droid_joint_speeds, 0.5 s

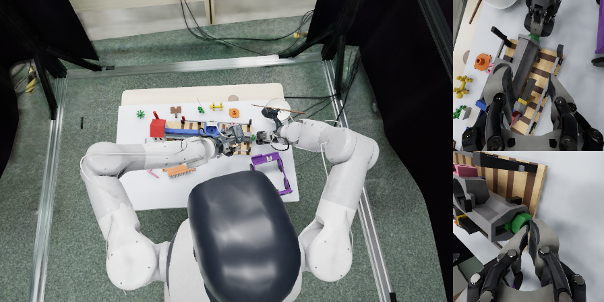R joints 18 -69 -80 -83 80 -26 15, 488 -145 35, 27 61 -74, 11 -79 -61, 0. L joints 2 -65 32 -98 20 9 -8, 449 -51 108, 39 -67 -63, -92 -29 -27, 44. Camera 9 16 1235, 33 -2 -94, -5 -100 0

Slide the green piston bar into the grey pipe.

[-0.01, -0.03, 0.02, 0.00, 0.02, 0.02, -0.01, 1.00, 0.00, 0.00, 0.00, 0.00, 0.00, 0.00, 0.00, 0.65]
